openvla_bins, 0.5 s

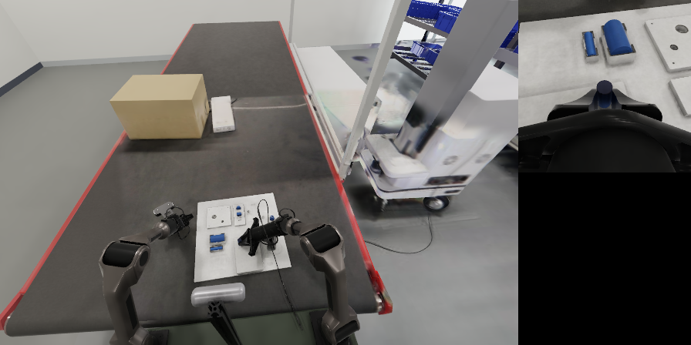R -72 289 951, -79 39 46, 5 -72 69, 15. L -381 241 1031, -32 24 92, -81 43 -40, 60. Camera 925, -2 -69 -72

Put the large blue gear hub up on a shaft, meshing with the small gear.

128 124 126 127 129 128 89 136 109 108 126 137 120 59
